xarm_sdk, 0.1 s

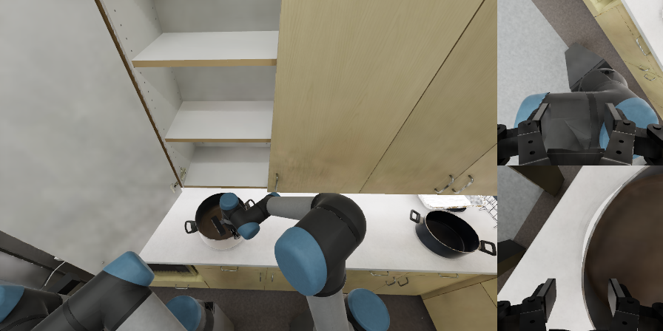R 360 153 194, 0 2 -100, 85 53 1, 48. L -17 435 517, 4 -11 -99, 75 -65 10, 50. Camera -83 62 1161, 68 0 -73, -3 -100 -2
right.set_servo_cartesian([360.1, 152.5, 193.8, 179.4, -1.3, 122.1])
right.set_gripper_position(479)
left.set_servo_cartesian([-16.7, 434.9, 517.3, 174.0, 3.1, 48.9])
left.set_gripper_position(501)

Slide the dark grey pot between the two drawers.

right.set_servo_cartesian([361.2, 146.9, 190.6, 179.8, -0.8, 122.2])
right.set_gripper_position(480)
left.set_servo_cartesian([-16.9, 434.9, 517.1, 174.0, 3.1, 48.9])
left.set_gripper_position(500)
